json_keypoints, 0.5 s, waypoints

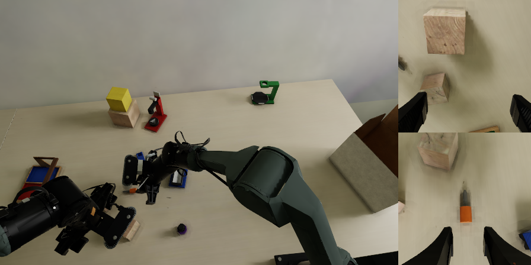R 288 122 51, 2 58 -82, 100 -1 2, 33. L 166 208 134, 10 15 -98, -85 52 0, 79. Camera 4 -34 723, 57 -5 -82, -9 -100 0
{"right": {"points": [284.9, 53.0, 148.6, 261.4, 122.7, 50.2, 314.2, 122.0, 51.3]}, "left": {"points": [153.9, 189.9, 252.6, 123.3, 233.8, 134.2, 207.9, 181.7, 134.7]}}

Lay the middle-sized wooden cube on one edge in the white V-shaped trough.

{"right": {"points": [285.1, 74.8, 110.7, 259.7, 144.4, 12.5, 313.4, 144.2, 13.2]}, "left": {"points": [153.9, 189.8, 252.6, 123.4, 233.8, 134.3, 208.0, 181.5, 134.8]}}
